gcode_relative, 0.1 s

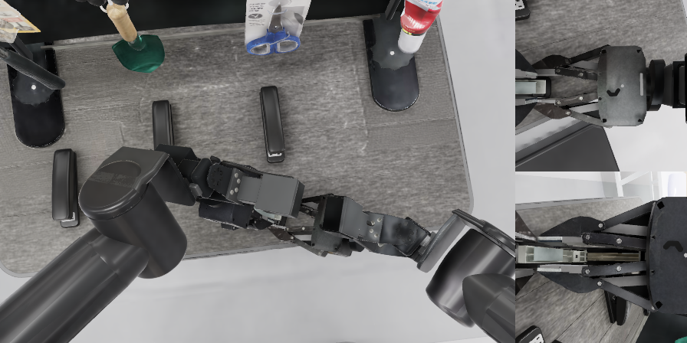R 393 -60 19, 31 82 -49, 94 -35 0, 29. L 401 -38 58, -17 -45 -88, -93 37 -1, 20. Camera 291 -15 942, 19 -2 -98, -13 -99 0

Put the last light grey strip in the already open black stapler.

T1 G91 G1 X0.0 Y0.0 Z0.0 A0.0 B0.0 C0.0 S0.0
T2 G91 G1 X0.0 Y0.0 Z0.0 A0.0 B0.0 C0.0 S26.5
